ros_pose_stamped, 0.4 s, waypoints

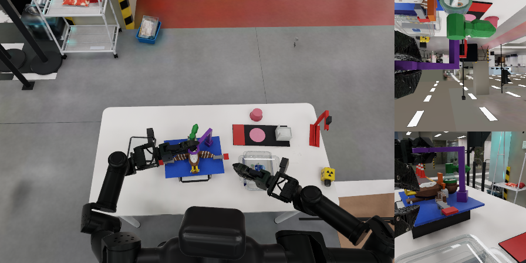R 392 -144 147, 53 78 -34, -18 -29 -94, 23. L 474 21 225, 23 -97 1, -1 0 100, 12. Camera 1 41 1280, 45 -2 -89, -3 -100 1
right_pose: {position: {x: 0.3919, y: -0.1445, z: 0.1472}, orientation: {x: -0.783, y: 0.236, z: -0.172, w: 0.549}}
right_gripper: {position: 0.0233}
left_pose: {position: {x: 0.4743, y: 0.0208, z: 0.2252}, orientation: {x: 0.700, y: 0.081, z: 0.085, w: 0.704}}
left_gripper: {position: 0.0121}

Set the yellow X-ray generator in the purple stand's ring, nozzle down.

right_pose: {position: {x: 0.3918, y: -0.1446, z: 0.1472}, orientation: {x: -0.783, y: 0.236, z: -0.171, w: 0.549}}
right_gripper: {position: 0.0239}
left_pose: {position: {x: 0.4732, y: 0.0191, z: 0.2213}, orientation: {x: 0.701, y: 0.080, z: 0.082, w: 0.704}}
left_gripper: {position: 0.0000}
